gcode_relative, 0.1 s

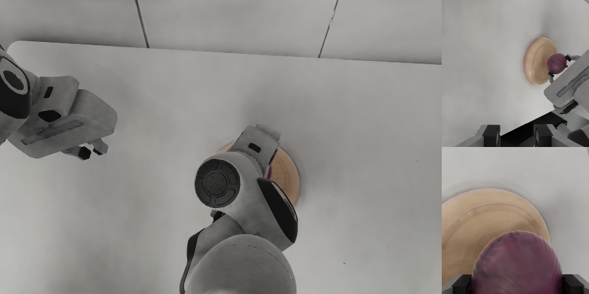R 458 -10 85, 37 -22 -90, 79 -43 43, 68. L 435 272 224, -21 -57 -79, 7 -82 57, 28. Camera 149 32 1015, 36 2 -93, 7 -100 0

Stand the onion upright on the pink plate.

T1 G91 G1 X-1.1 Y-1.3 Z-3.2 A0.0 B0.0 C0.0 S63.6
T2 G91 G1 X0.0 Y0.0 Z0.0 A0.0 B0.0 C0.0 S30.7
